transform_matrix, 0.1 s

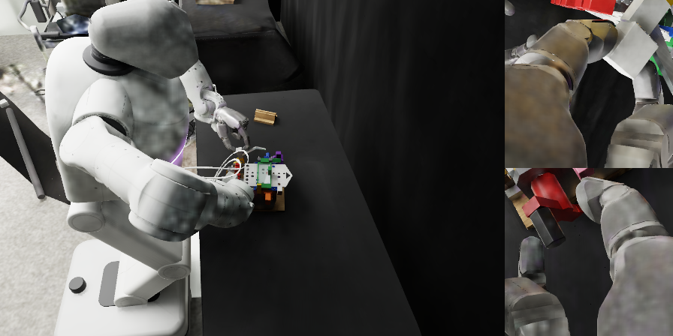R 279 -115 165, 37 82 -42, 86 -13 49, 38, tips -49 -72 199, -46 -118 199, -24 -78 97, -5 -82 91, 16 -87 80. L 324 118 145, 13 -73 -67, 95 -10 29, 19, tips -43 80 195, -43 108 195, -25 77 99, -5 79 94, 14 83 85. Camera 259 -829 1058, 8 68 -73, 99 -12 0
right matrix: -0.350 0.859 0.374 0.279 0.550 -0.135 0.824 -0.115 0.758 0.494 -0.425 0.165; gripper: 0.038; thumb: -0.049 -0.072 0.199; index: -0.046 -0.118 0.199; middle: -0.024 -0.078 0.097; ring: -0.005 -0.082 0.091; little: 0.016 -0.087 0.080
left matrix: 0.277 0.953 0.127 0.324 0.674 -0.098 -0.732 0.118 -0.685 0.288 -0.669 0.145; gripper: 0.019; thumb: -0.043 0.080 0.195; index: -0.043 0.108 0.195; middle: -0.025 0.077 0.099; ring: -0.005 0.079 0.094; little: 0.014 0.083 0.085

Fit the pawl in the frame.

right matrix: -0.352 0.859 0.372 0.279 0.550 -0.132 0.825 -0.115 0.757 0.495 -0.426 0.166; gripper: 0.040; index: -0.045 -0.117 0.199
left matrix: 0.270 0.955 0.124 0.322 0.676 -0.096 -0.731 0.120 -0.686 0.281 -0.671 0.140; gripper: 0.000
